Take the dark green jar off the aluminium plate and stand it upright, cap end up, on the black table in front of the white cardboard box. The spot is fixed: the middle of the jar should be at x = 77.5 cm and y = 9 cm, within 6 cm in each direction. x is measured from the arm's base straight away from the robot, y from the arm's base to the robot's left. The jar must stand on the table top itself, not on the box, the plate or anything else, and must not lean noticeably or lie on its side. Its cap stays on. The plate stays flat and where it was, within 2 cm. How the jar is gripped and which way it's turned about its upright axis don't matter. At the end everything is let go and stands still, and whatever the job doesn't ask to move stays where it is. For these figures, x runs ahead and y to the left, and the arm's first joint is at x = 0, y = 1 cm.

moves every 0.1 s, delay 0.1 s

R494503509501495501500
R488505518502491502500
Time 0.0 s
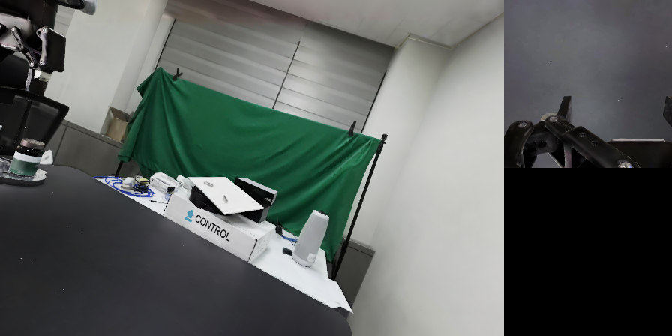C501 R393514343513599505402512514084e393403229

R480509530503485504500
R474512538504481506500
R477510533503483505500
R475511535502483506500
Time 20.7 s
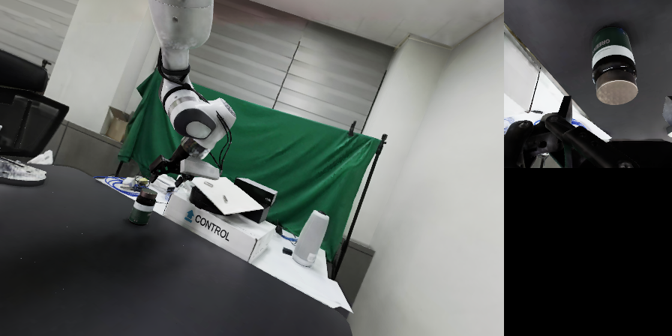C501 R433550437463587532435500424084e431441313

R497504493
R500501496
R502499498
R502497499
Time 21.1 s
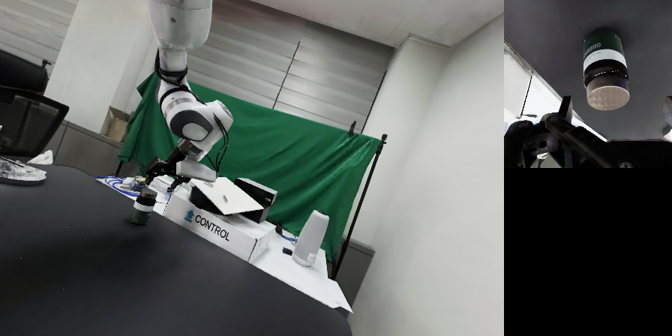C501 R431552435462587531434499424084e431440312

R501497499
R500497500
R500499500
hold
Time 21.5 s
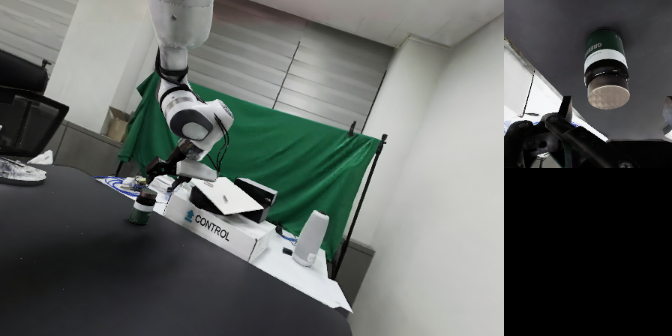C501 R432551435462587532434499425084e432440312

hold
hold
hold
hold
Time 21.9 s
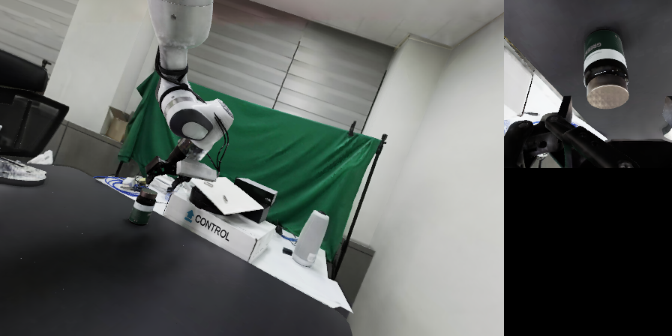C501 R432551435462587532435500424084e432440312

hold
hold
hold
hold
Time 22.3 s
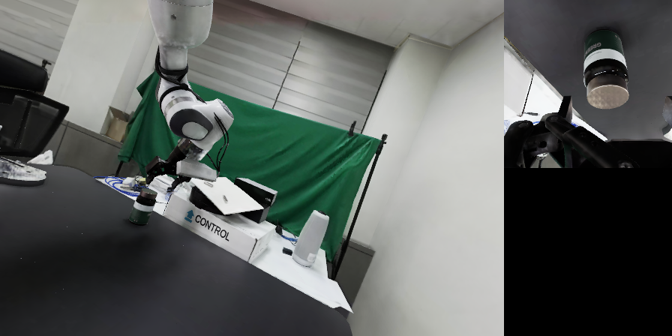C501 R432551435462587532435500424084e432440312

hold
hold
hold
hold
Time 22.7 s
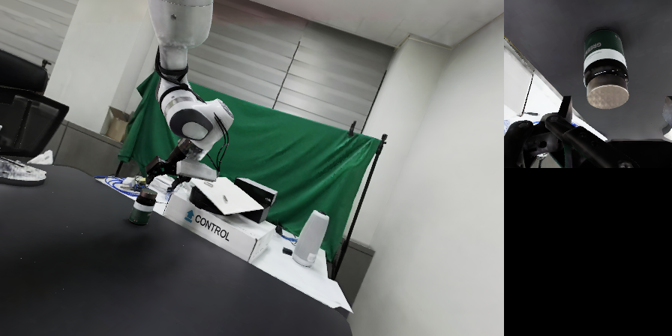C501 R432551435462587532435500424084e432440312

hold
hold
hold
hold
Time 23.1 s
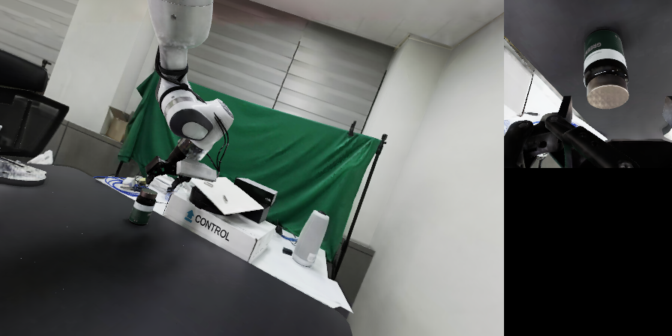C501 R432551435462587532435500424084e432440312

done
